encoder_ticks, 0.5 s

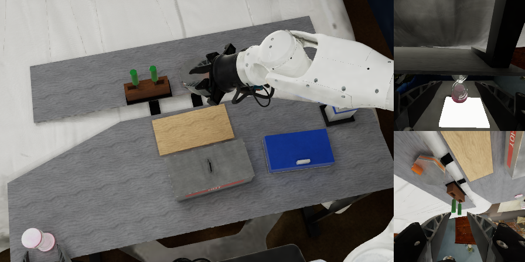R joints 21 -47 -34 -98 -87 -18 -15, 513 -19 335, 37 65 -66, -87 50 1, 39. L joints -35 67 74 -88 127 58 35, 214 402 178, 98 -2 20, 2 100 0, 70. Camera 72 65 1143, 35 -8 -93, -22 -98 0
2287,1511,1657,939,1062,1838,1881,39,1654,2808,2885,1049,3498,2714,2441,70

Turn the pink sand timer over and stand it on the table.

2287,1511,1657,939,1062,1838,1881,40,1762,2873,2787,931,3472,2663,2496,70
